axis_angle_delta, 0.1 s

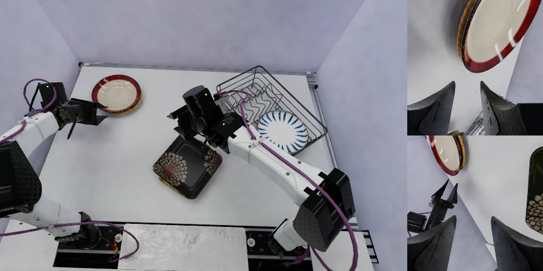R 336 43 204, 59 46 -67, -52 -41 -75, 44. L 437 341 90, 65 -10 -75, 74 -13 66, 33. Camera -22 -45 789, 47 -1 -88, 3 -100 2

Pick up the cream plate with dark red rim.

right position: -0.2 0.3 -0.6; rotation: -0.45 0.36 0.82 1.2; gripper: 4.4
left position: 0.4 0.2 0.5; rotation: -0.54 -0.84 -0.02 1.0; gripper: 3.2
